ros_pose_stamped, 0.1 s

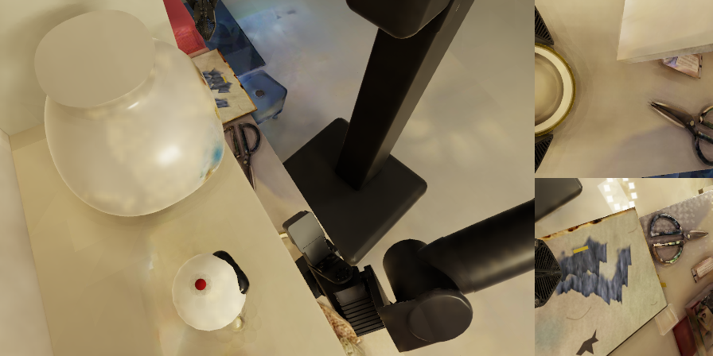R 202 -355 94, 41 53 -74, 79 -62 -1, 0. L 425 181 14, -7 -63 -77, -99 10 0, 79. Camera 573 316 719, -29 -36 -89, -74 67 -3
right_pose: {position: {x: 0.2023, y: -0.3546, z: 0.0945}, orientation: {x: -0.840, y: -0.408, z: -0.321, w: 0.159}}
right_gripper: {position: 0.0000}
left_pose: {position: {x: 0.4251, y: 0.1815, z: 0.0135}, orientation: {x: 0.630, y: -0.699, z: 0.226, w: 0.253}}
left_gripper: {position: 0.0792}

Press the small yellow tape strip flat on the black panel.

right_pose: {position: {x: 0.2024, y: -0.3545, z: 0.0946}, orientation: {x: -0.839, y: -0.409, z: -0.322, w: 0.160}}
left_pose: {position: {x: 0.4204, y: 0.1800, z: 0.0279}, orientation: {x: 0.630, y: -0.699, z: 0.225, w: 0.252}}
left_gripper: {position: 0.0651}
